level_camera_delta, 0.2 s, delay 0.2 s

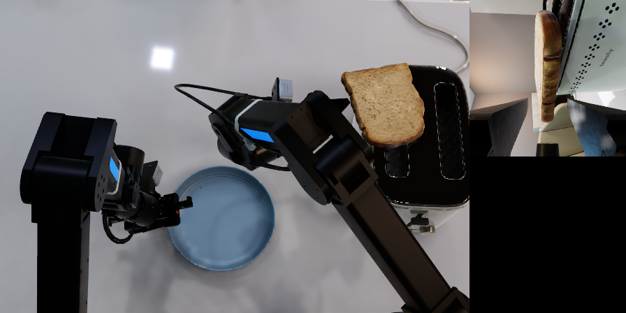R 184 967 449, 85 17 50, -15 98 -9, 47. L -125 1141 295, 40 92 3, -91 40 -8, 31. Camera 1170, 0 94 35, 100 0 0

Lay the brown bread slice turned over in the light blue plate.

R531502518500500500501 L500500500500500500501
